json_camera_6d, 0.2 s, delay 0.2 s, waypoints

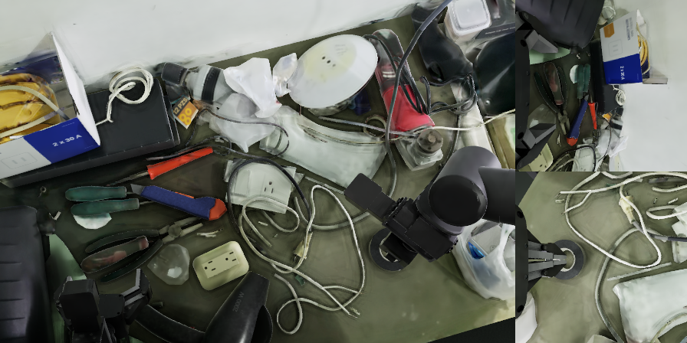R 248 136 1155, 0 27 96, 64 -74 20, 3. L -250 165 1059, -9 -62 78, 99 -11 3, 107. Camera 1199, 0 -26 -96
{"right": {"position": [0.248, 0.136, 1.155], "rotation": [-0.770, -0.615, 0.171, 0.638, -0.743, 0.203], "gripper": 0.003}, "left": {"position": [-0.250, 0.165, 1.059], "rotation": [-0.069, -0.778, -0.625, 0.994, -0.109, 0.027], "gripper": 0.107}}

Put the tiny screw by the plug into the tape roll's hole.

{"right": {"position": [0.246, 0.143, 1.165], "rotation": [-0.771, -0.613, 0.171, 0.636, -0.743, 0.208], "gripper": 0.000}, "left": {"position": [-0.250, 0.165, 1.059], "rotation": [-0.069, -0.778, -0.625, 0.994, -0.109, 0.027], "gripper": 0.107}}
